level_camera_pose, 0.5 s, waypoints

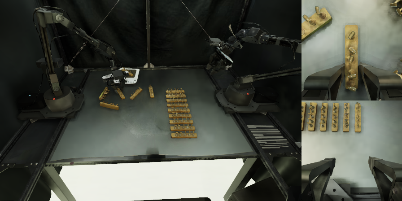R 317 427 804, -57 82 -1, -3 -1 100, 54. L -193 577 825, 14 95 -27, -90 1 -44, 22. Camera 588, 0 62 79, 100 1 0
R579607451443582499497499600054 L452644456514595473410501456022

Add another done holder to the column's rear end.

R579607451442582499497499600054 L452632456514595473410501456000
